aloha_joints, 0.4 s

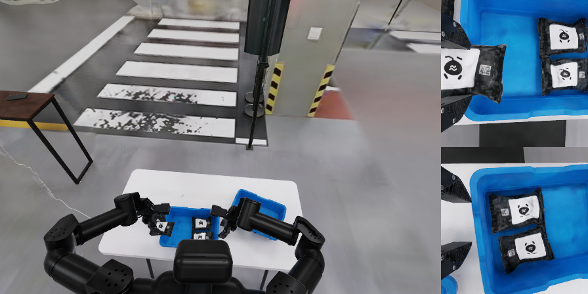R joints -65 -39 79 -114 -34 67 34, 400 -45 118, 3 34 -94, 100 -10 0, 58. L joints -72 72 -92 -110 20 31 -55, 385 279 112, -3 -30 -95, -100 -2 4, 63. Camera -104 -53 1293, 69 4 -72, 8 -100 3
[-1.249, 1.252, -1.607, -1.921, 0.352, 0.544, -0.965, 0.59, -1.139, -0.679, 1.381, -1.982, -0.595, 1.178, 0.597, 0.53]

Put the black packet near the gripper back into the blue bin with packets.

[-1.152, 1.133, -1.500, -1.994, 0.368, 0.730, -0.920, 0.37, -1.139, -0.679, 1.381, -1.982, -0.595, 1.178, 0.597, 0.53]
